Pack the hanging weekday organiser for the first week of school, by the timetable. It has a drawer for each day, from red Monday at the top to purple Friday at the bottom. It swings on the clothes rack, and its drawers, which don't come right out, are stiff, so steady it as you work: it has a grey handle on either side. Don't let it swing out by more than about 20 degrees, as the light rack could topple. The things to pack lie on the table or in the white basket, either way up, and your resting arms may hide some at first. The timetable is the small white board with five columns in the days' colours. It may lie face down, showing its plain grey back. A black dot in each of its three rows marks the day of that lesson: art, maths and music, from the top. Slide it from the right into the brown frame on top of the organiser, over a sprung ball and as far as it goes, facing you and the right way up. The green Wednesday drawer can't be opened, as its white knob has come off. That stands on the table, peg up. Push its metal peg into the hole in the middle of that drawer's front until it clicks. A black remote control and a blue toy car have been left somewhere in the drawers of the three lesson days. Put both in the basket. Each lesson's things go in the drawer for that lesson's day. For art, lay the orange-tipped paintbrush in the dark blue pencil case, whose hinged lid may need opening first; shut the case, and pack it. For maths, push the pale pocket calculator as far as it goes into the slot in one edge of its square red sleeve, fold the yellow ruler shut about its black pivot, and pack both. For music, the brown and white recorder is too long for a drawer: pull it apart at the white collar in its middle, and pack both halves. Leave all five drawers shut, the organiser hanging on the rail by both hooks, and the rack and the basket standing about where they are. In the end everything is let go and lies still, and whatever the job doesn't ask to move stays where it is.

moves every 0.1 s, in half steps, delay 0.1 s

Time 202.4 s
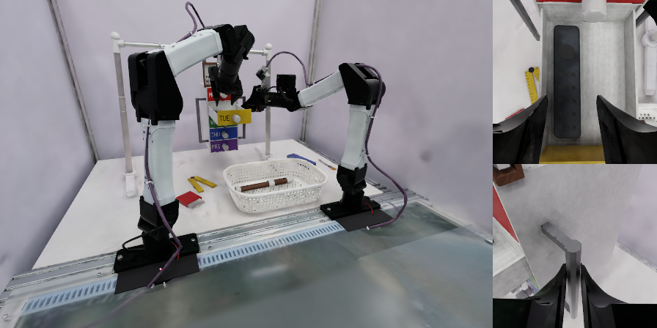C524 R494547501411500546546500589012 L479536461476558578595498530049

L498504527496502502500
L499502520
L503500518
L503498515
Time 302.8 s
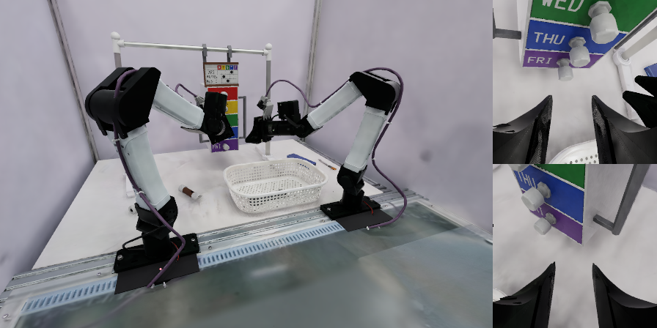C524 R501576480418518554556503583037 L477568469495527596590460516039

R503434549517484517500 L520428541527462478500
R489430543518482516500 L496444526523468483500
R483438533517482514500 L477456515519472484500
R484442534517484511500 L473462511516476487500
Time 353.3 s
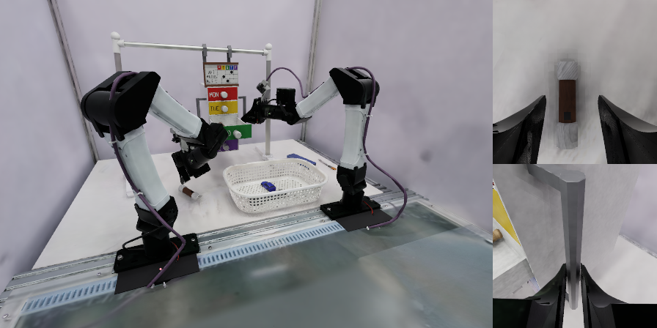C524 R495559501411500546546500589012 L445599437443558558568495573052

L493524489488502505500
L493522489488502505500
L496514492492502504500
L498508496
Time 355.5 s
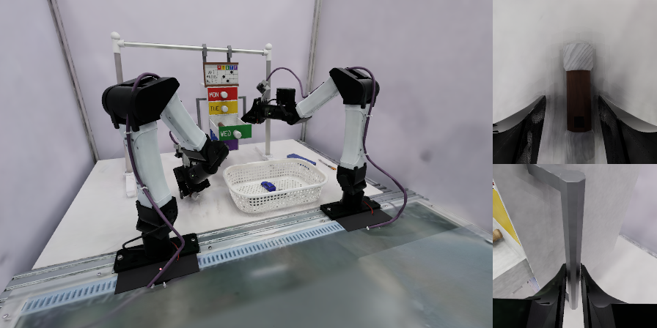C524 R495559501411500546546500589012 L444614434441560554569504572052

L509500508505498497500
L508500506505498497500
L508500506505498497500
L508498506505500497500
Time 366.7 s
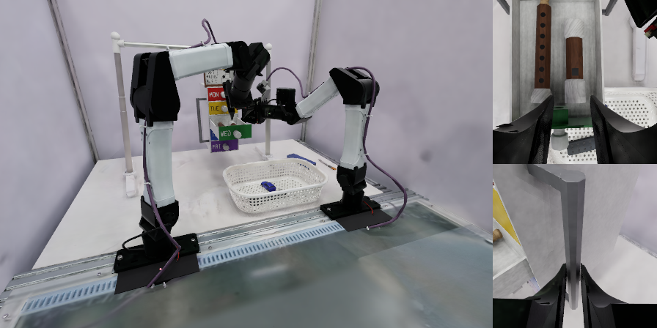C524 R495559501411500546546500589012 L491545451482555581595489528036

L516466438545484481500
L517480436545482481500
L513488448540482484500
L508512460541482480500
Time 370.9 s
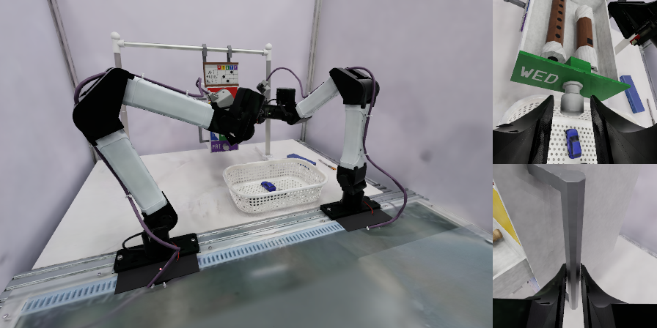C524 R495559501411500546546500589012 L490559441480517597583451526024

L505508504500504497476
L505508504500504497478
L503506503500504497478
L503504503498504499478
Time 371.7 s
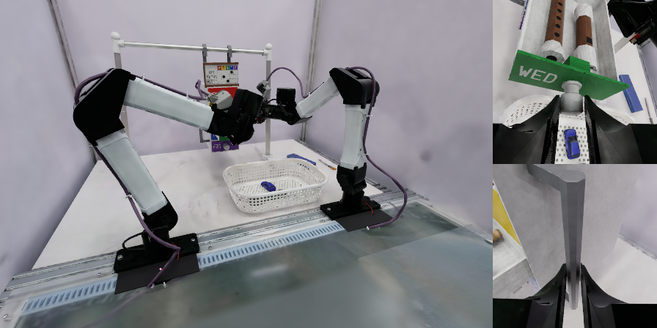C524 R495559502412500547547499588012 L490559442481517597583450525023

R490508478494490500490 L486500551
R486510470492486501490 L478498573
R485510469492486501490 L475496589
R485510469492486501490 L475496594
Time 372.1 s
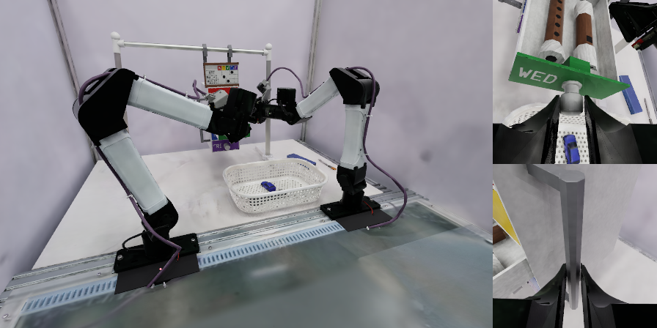C524 R496559502412500547547498588012 L488560450483518597582449524023

R485510469490486502490 L475494594
R485510469490486502490 L475494594
R485510469492486501490 L475496594
R485510469492486501490 L475496594
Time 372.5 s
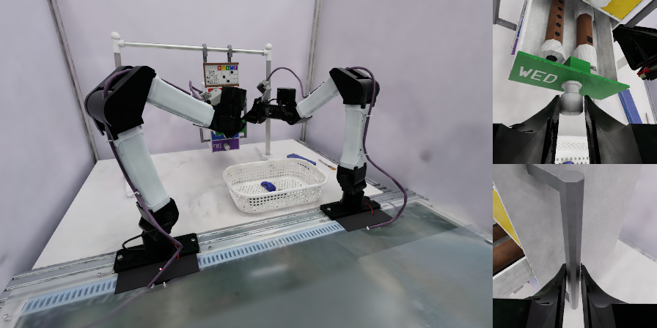C524 R496559502412500547547498588012 L484559464483518597582448524023

R485510469492486501490 L474496593502498504490
R485510469492486501490 L475498591
R485510469490486502490 L480498567
R485510469490486502490 L482500558
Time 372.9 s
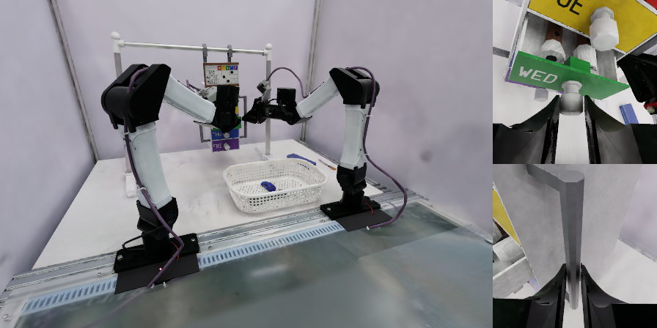C524 R496559502412500547547498588012 L480559477483517597582448523023

R485510469492486501490 L482500553
R486510470492486501490 L487500544
R485510469492486501490 L480494539502492501490
R486508470492486501490 L477490530503490500490
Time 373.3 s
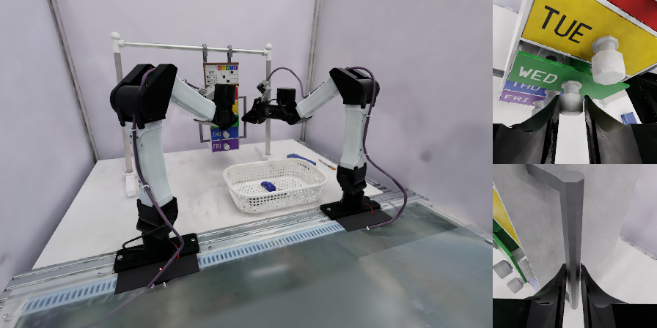C524 R495559502411500546546500589012 L478558482483516597582448523023

R488508474494488500490 L479492524503490500490
R485510469494484498490 L478490523504488501490
R483512462494482498490 L476488522504486501490
R483510462494482498490 L478488520504486501490
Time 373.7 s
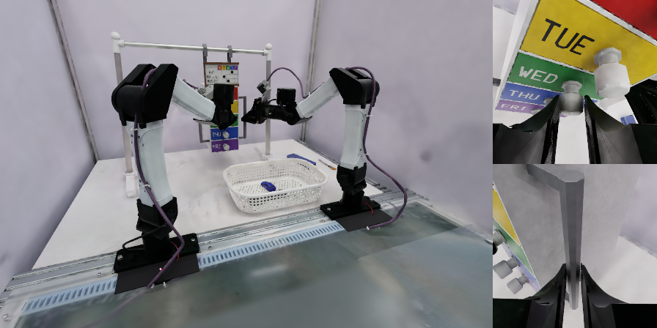C524 R495559501411500546546501589012 L477558483483516597582448523023

R483510465494482498490 L478486520504486501490
R483510465494482498490 L479486519504486501490
R485510469496486499490 L482490519504488501490
R488508474496488499490 L486492517502490501490
R491506479497490497490 L487494515502490501490
R492506485498494499490 L491496514502492501490
R495504488 L492498512500492503490
R495504488 L492498512500492503490
R493504486 L491498514500492503490
R493504486 L491498514500492503490
R493504486 L491498514500492503490
R493504486 L491498514500492503490
R493504486 L491498514500492503490
R495504488 L491498514500492503490
R495504488 L491498514500492503490
R495504488 L490496512500492503490
R493504489 L490498512500492503490
R493504489 L491498514500492503490
R493504489 L491498514500492503490
R493504489 L490498512500492503490
R493504489 L490498512500492503518
R493504489 L491498514502492501518
R493504489 L490496512502492501517
L492488509503492500500
R505504507507504495490 L494478508506492500500
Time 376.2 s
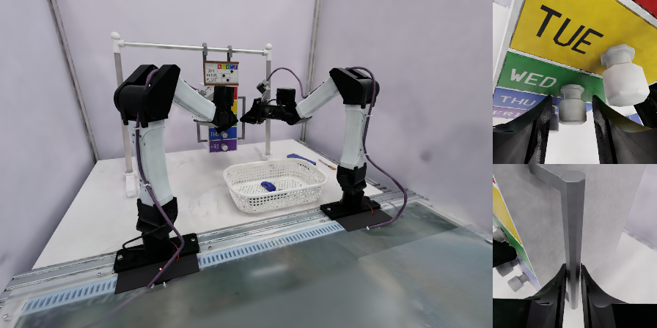C524 R494559499409500542542505591012 L477561484483518597583449524039

R505504507507504495490 L495478506506492500500
R505504507505504497490 L493478505506494500500
R505504507505504497528 L506480474504496498500
R505504507505504497528 L518484445
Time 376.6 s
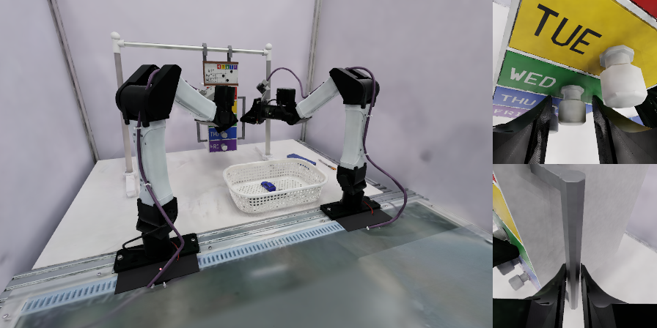C524 R494559499409500541541504591014 L477561484481518597583450526040

R504504508505506497526 L519486443
R510496519504510498500 L525494421501504498500
R510492522506512500500 L520506412498504499500
R510492522504512501500 L512518424494504500500
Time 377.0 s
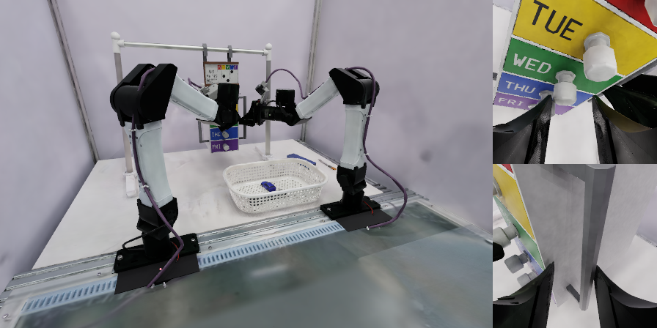C524 R493561497408502539539504592039 L480557477480515597583450525040

R527490512504510501500 L490526426490510505500
R541492501504508501500 L463538429485518508500
R556492490504506501500 L442554420480524514500
R548490493503506503500 L455546436481524513500
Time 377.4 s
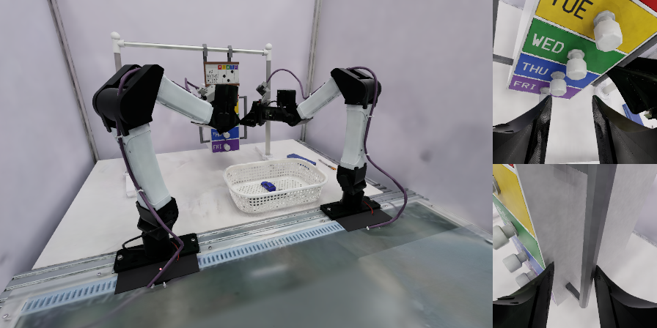C524 R496561495409502541541503591040 L476558467483517597585452523040

R554496504502508501500 L461546438481528516500
R560506509498508499500 L466556438478534520500
R572518508497510495500 L454574427472536524500
R560514509498508496500 L465564436476532519500
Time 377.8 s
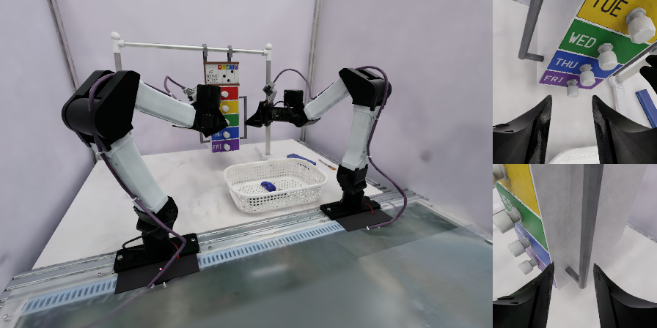C524 R504562494410503543543503590040 L466560460489520597589458518040

R562522516495512493500 L469562434476536519500
R566536522492514491500 L470570433473538519500
R579554530488520487500 L460580424471540522500
R569548527489518488500 L473572433475536518500
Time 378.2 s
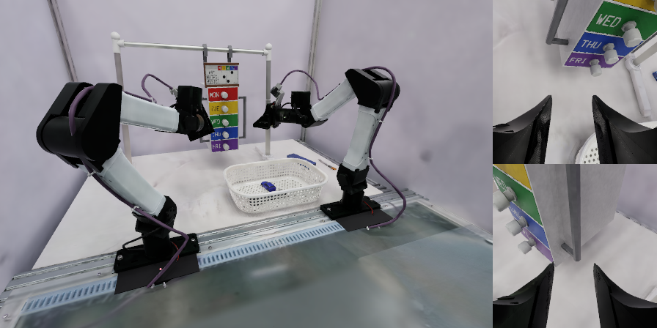C524 R512566495413508549549504587040 L456563453496525597593466513040

R569546527490516487500 L480570431473540516535
R572546527490518487500 L481576429472542518535
R582552530489520485500 L467582422469542518526
R570546525490518487500 L481576429473540514500
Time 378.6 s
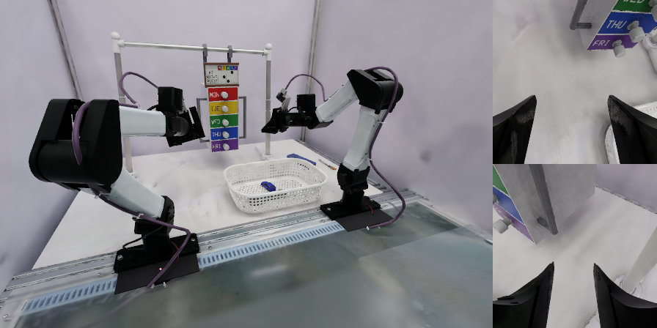C524 R522572499418516555556505582040 L446566446502531595597476506074

R570548523490516487540 L488574427471542512500
R572548524490516487540 L491576427471546512500
R585554527489520485531 L478580418468546513500
R572546524489518488500 L490568428474542509500
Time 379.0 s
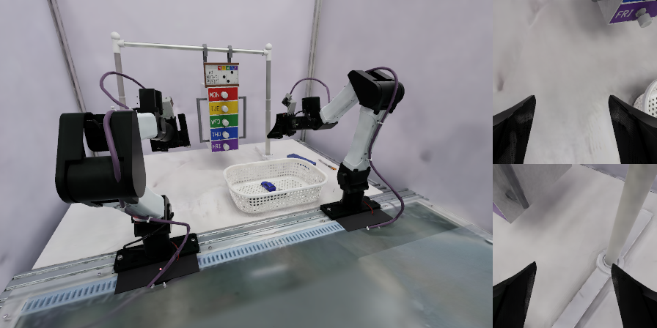C524 R532579502424524561563505577080 L436571438506540591599485500074

R570548523489516488500 L500564429476548506500
R571554521488518487500 L503554429479550506500
R583562526487520484500 L485550425479550506500
R573560522486518486500 L496538436483544504500
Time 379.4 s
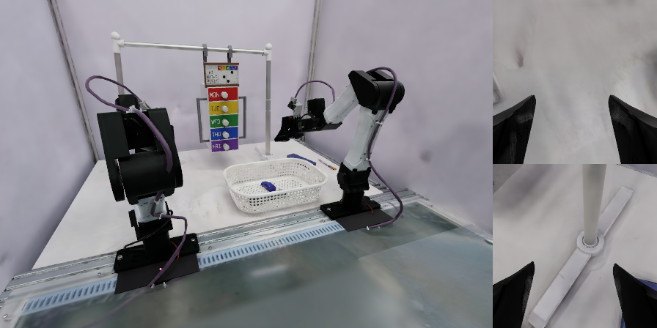C524 R541584504431530565569504572081 L426578429511551585599492491074

R574566524485518484500 L505536439485548503500
R577572523482520484500 L507536436486550501500
R586576528483522483500 L496536431486548501500
R577564526486522486500 L502532439490542497500
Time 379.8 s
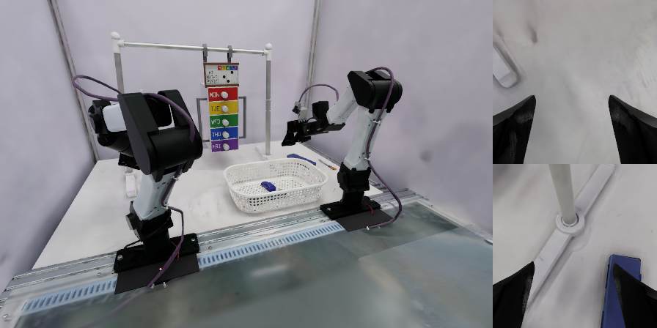C524 R550591506438539568575504566081 L417583421517561577598499479074

R570556525488518487500 L517526446494542495500
R562546523489516488500 L526518457496538492500
R559542524491516489500 L524512463499532492500
R554536522492516491500 L526508469501526490500
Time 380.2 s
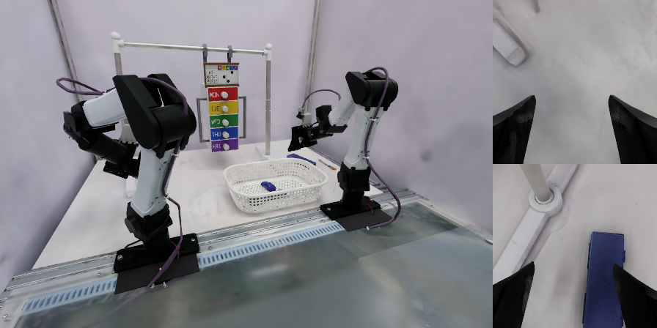C524 R558598508444546569579504561081 L411587413523568570594502467074

R547526524495514490500 L529506475500522487500
R543522523496512492500 L532504480502518486500
R540520524497512495500 L531504482501514483500
R539518525497512495500 L531504482501512483500
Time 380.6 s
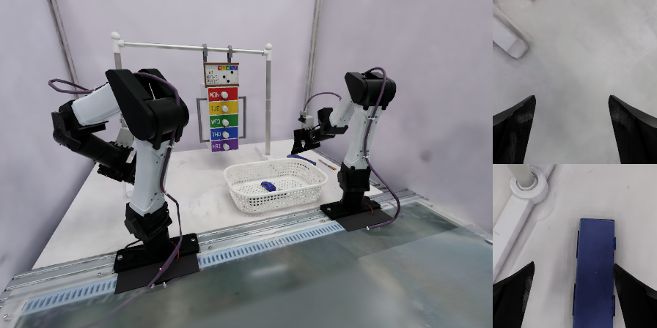C524 R562601508448549570581503559081 L409588410526569567591505459074

R538514527497512495500 L530502483501510483500
R536512525498510496500 L531502485499510483500
R533510526498510496500 L533502486500508482500
R531506526500508497500 L537502490500506482500
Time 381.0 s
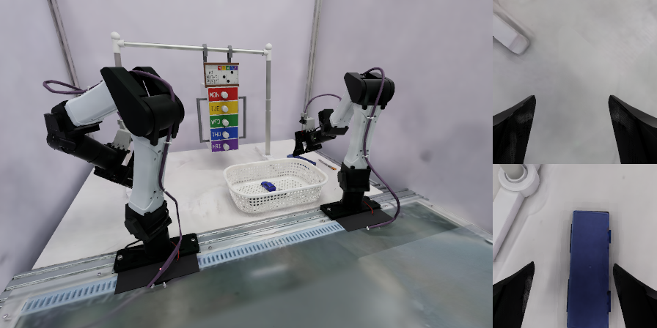C524 R564603508450551570582503557081 L407589409528570566589507455074

R526502525500508497500 L539500491501502480500
R523500525503508497500 L542498494500502479500
R522498524503506497500 L542498494500500479500
R522498524501506498500 L541498495500500479500
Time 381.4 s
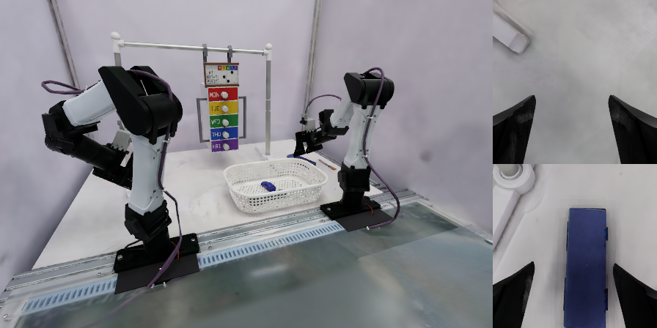C524 R565604508451552570582502557081 L407589408529570565589506454074

R520498522501506498500 L538498495501500480500
R517500520501506498500 L533498499501500483500
R511500512 L526498501503500487500
R503500505 L519500503503500490500
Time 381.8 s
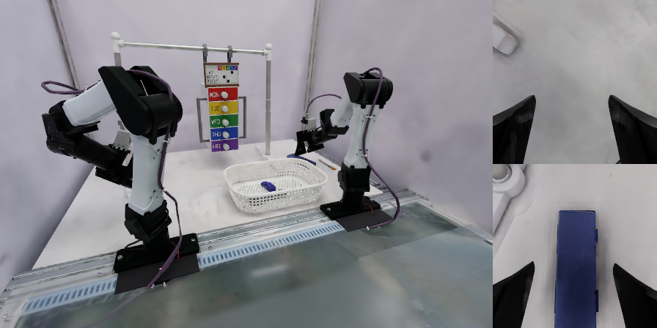C524 R567604511453552571584501555081 L410589407533569564589501454074

R502498504 L512502502502500494500
R502496504 L507502501
hold
hold
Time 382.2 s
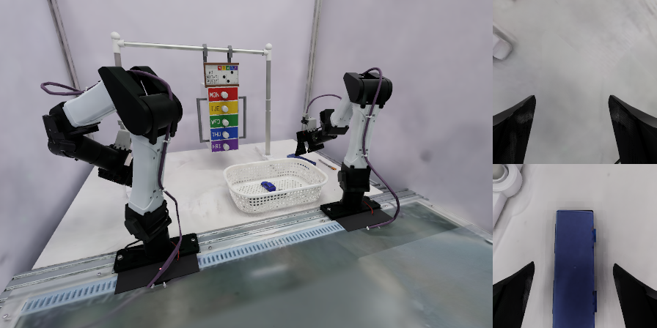C524 R567604511453552572584501554081 L412589408535567565589498454074

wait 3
R497516500
R497530503
R497540503
R497540500
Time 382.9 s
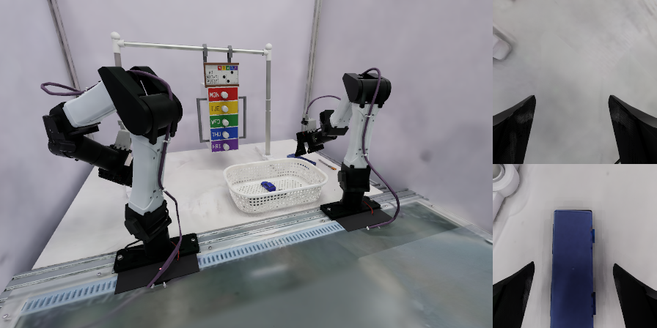C524 R567607512453553571584502554081 L412589408535567565589498454074

R497534497
R495524493
R495524490
R495524488
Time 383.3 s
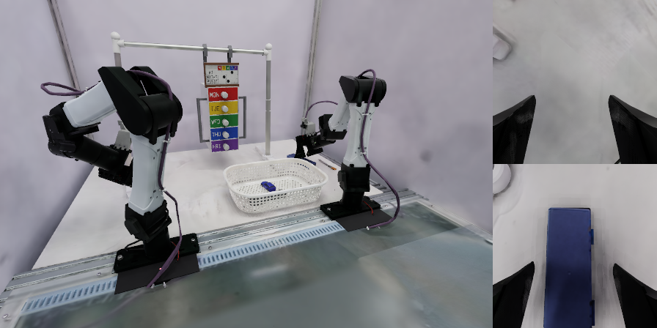C524 R567610514453552572584501554081 L412589408535567565589498454074

R495528488
R494534485
R493534486
R493526486
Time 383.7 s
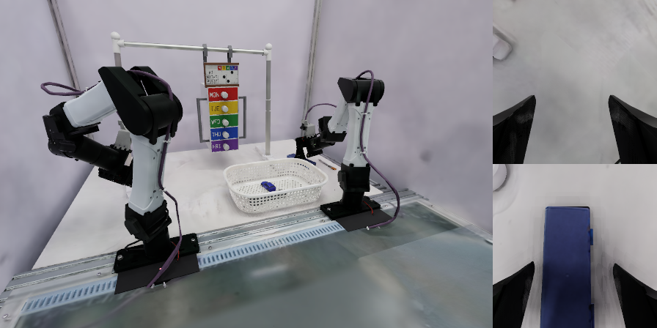C524 R567613514453551572584501554081 L412589408535567565589499454074

R493518486
R494512485
R496512483
R494512482
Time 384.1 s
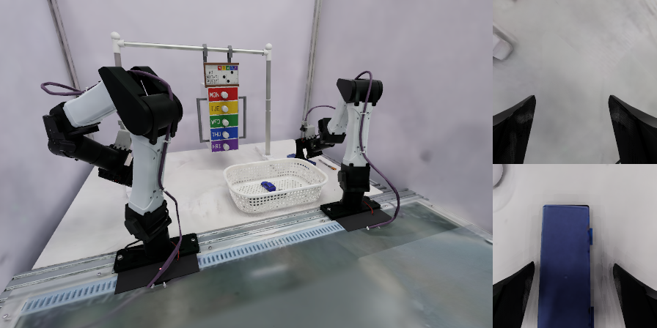C524 R567614514454551573584500554081 L412589408535567565589499454074

R494512485
R496504492
hold
R496498499
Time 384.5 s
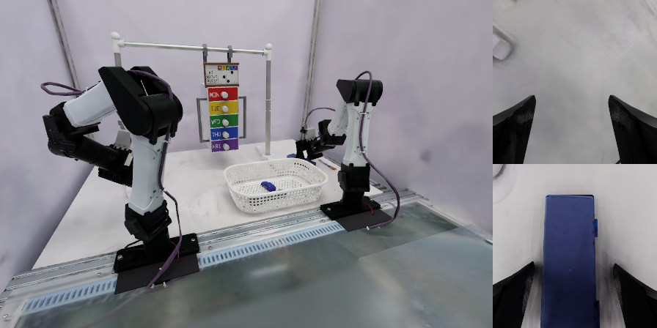C524 R568615512454552572584501554081 L412589408535567565589499454074

R496498499
hold
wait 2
R498498499499498502460
R498498499499500502460
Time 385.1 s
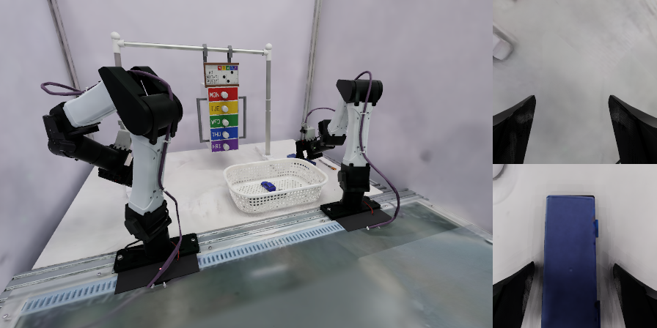C524 R567615512454552572584500554071 L412589408535567565589499454074

R500498500499500502460
R500498500500500500460
R500498500500500500460
R500498500500500500460
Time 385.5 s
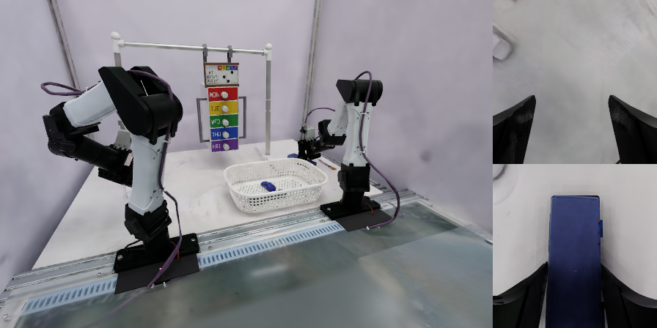C524 R567615512454552572584501554052 L412589408535567565589499454074

R500468500
R498438499
R487406484500490500490
R475380476503480500490
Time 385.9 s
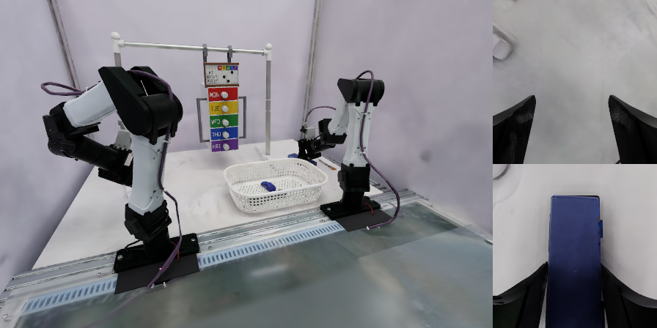C524 R567611510454553571584502554052 L412589408534567565589499454074

R455376457504464498490
R436388433501450496490
R424406410497440495490
R423414398494438492490
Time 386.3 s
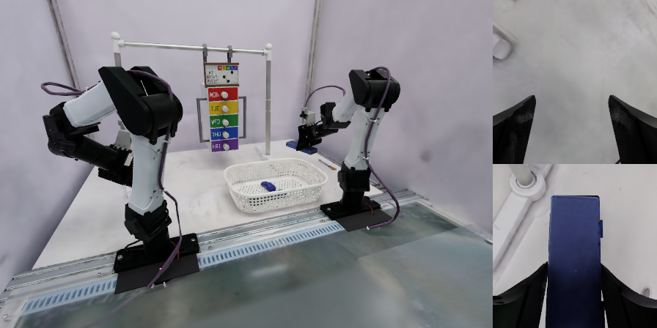C524 R561593504444551565575498566052 L412589408534567565589499454074

R424420391495436493490
R425422384497436495490
R431436387498440496490
R440448391497446497490
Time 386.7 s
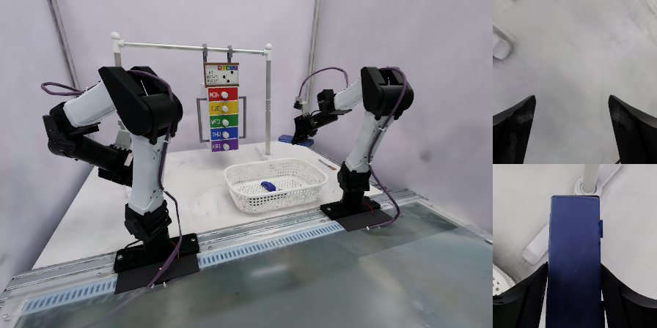C524 R550581490430554547554497584052 L412589408534567565589499454074

R445456398498452499490
R461466428498464499490
R462466431500466500490
R457464430502466501490
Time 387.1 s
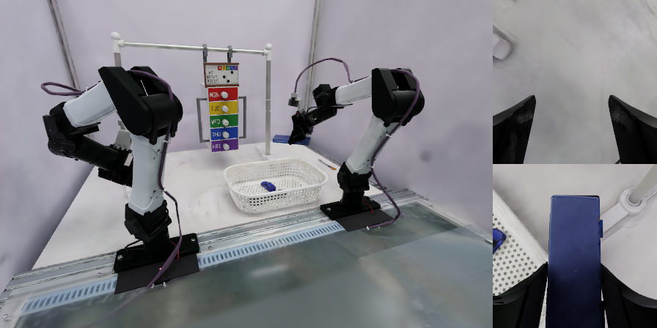C524 R544578478424556534539497592052 L412589408534567565589499454074

R449460418503460503490
R458462433505466504490
R455462436503468503490
R449464436500468500490
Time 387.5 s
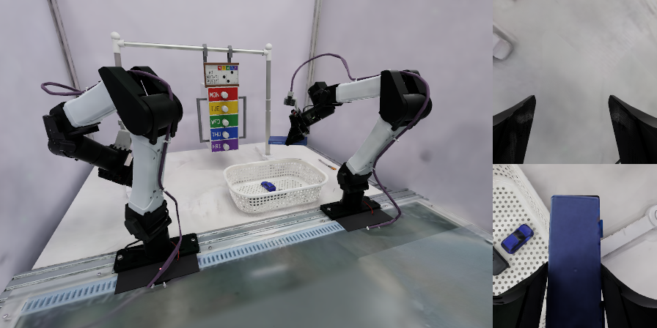C524 R538575468421557523525497597052 L412589408534567565589499454074

R438464424498462499490
R454466443500472500490
R456470450498476499490
R452474451495476496490
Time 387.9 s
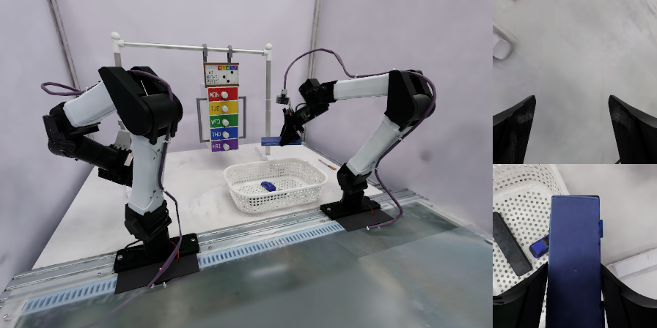C524 R530573458418557508508498600052 L412589408534567565589499454074

R436472443495472493490
R448478459494478495490
R449488465489482491490
R445492466488482490490
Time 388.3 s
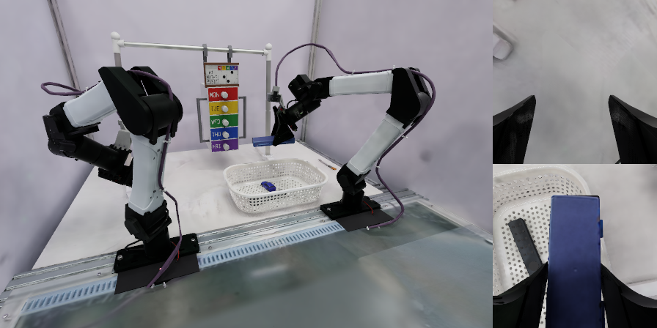C524 R521570450419559495494499600052 L412589408534567565589499454074

R430488456488478487490
R443488462489482491490
R446488465489482491490
R445488466489482488490
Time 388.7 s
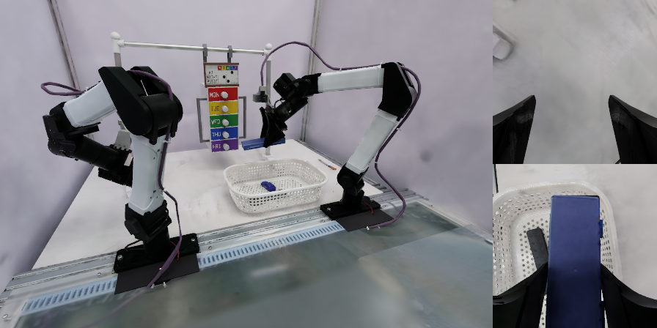C524 R511569443423562483482505598052 L412589408534567565589499454074

R430486456489476488490
R443490462491480489490
R449494462489482488490
R446492462489480488490
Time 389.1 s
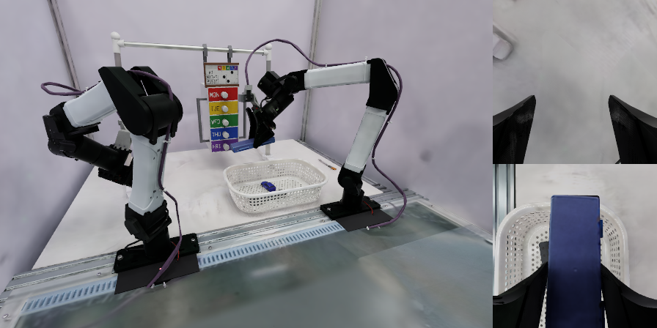C524 R501569437429564471470510595052 L412589408534567565589499454074

R429488453486476488490
R446492459489480491490
R450498457488478490490
R448500453486476491490
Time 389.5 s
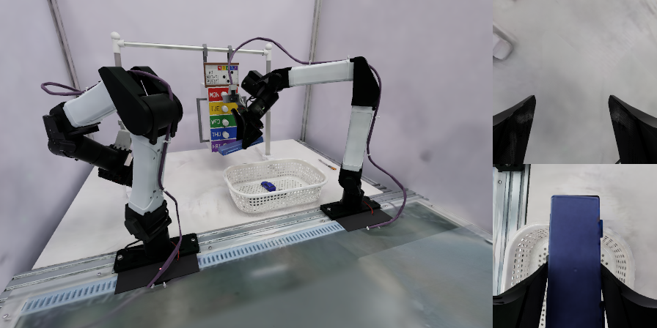C524 R491568432435566462461514591052 L412589408534567565589499454074

R430498446487470494490
R446502452485474496490
R450510450487472497490
R449512452489470501490
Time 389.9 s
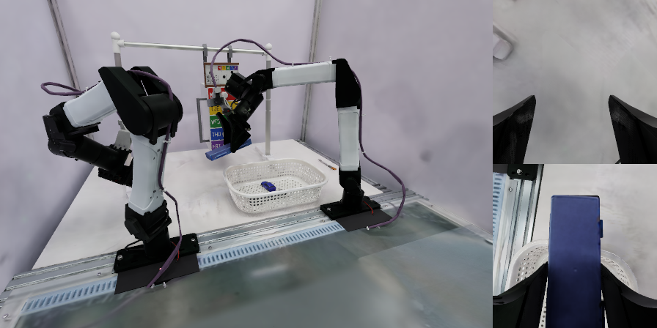C524 R482570426442567454453519586052 L412589408534567565589499454074

R433514446488464505490
R448514453489468504490
R452526454489468507490
R454530458491470511490
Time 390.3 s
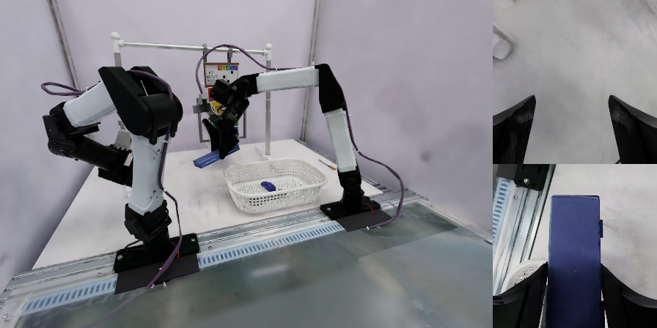C524 R472575421448566446443521579052 L412589408534567565589499454074

R441534455491466514490
R449524462493470515490
R443530465493470520490
R446536470493470523490
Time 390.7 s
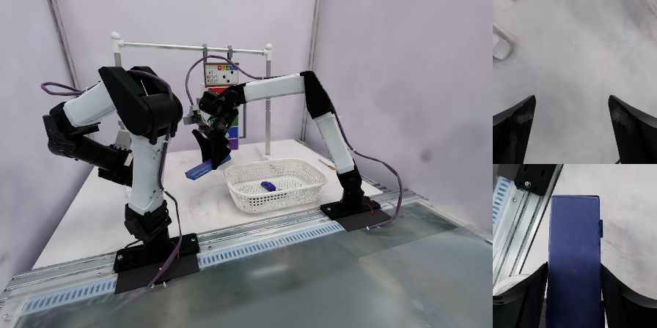C524 R466582416454565439434522572052 L412589408534567565589499454074

R435542468494468529490
R442534472494474526490
R445538469495472527490
R442536469495472530490
